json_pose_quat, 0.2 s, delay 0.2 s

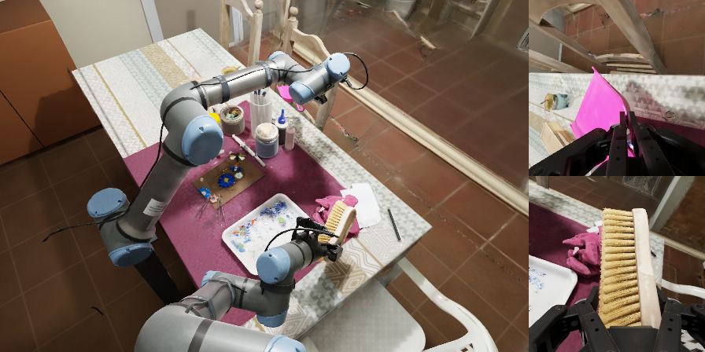R 504 -191 164, 79 9 -61, 31 -91 26, 68. L 837 304 253, 22 55 -80, 10 -83 -55, 6. Camera 79 -459 1082, 35 50 -79, 82 -58 0
{"right": {"position": [0.504, -0.191, 0.164], "rotation": [0.049, 0.874, 0.204, 0.438], "gripper": 0.068}, "left": {"position": [0.837, 0.304, 0.253], "rotation": [0.290, -0.949, -0.017, -0.120], "gripper": 0.006}}

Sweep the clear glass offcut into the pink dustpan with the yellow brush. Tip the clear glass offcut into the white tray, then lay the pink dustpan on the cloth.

{"right": {"position": [0.495, -0.184, 0.170], "rotation": [0.054, 0.855, 0.244, 0.454], "gripper": 0.028}, "left": {"position": [0.824, 0.278, 0.255], "rotation": [0.286, -0.949, 0.031, -0.130], "gripper": 0.000}}
